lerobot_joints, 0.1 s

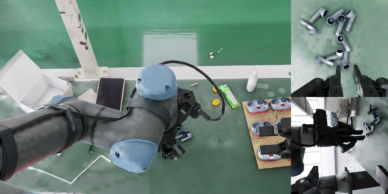R joints -89 -113 -146 0 168 11, 347 -169 151, 2 98 -20, -1 -20 -98, 88. L joints -108 -100 -128 -41 90 27, 374 47 36, 0 0 -100, -71 -70 0, 21. Camera -1 2 879, 54 10 -84, 5 -100 -9
{"right_j1.pos": -88.8, "right_j2.pos": -112.7, "right_j3.pos": -145.7, "right_j4.pos": 0.2, "right_j5.pos": 167.9, "right_j6.pos": 11.1, "right_grip.pos": 100, "left_j1.pos": -107.6, "left_j2.pos": -100.4, "left_j3.pos": -128.1, "left_j4.pos": -41.2, "left_j5.pos": 90.0, "left_j6.pos": 26.9, "left_grip.pos": 24}

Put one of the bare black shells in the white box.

{"right_j1.pos": -88.8, "right_j2.pos": -112.7, "right_j3.pos": -145.7, "right_j4.pos": 0.2, "right_j5.pos": 167.9, "right_j6.pos": 11.1, "right_grip.pos": 100, "left_j1.pos": -107.5, "left_j2.pos": -100.8, "left_j3.pos": -128.5, "left_j4.pos": -40.4, "left_j5.pos": 90.0, "left_j6.pos": 27.0, "left_grip.pos": 24}
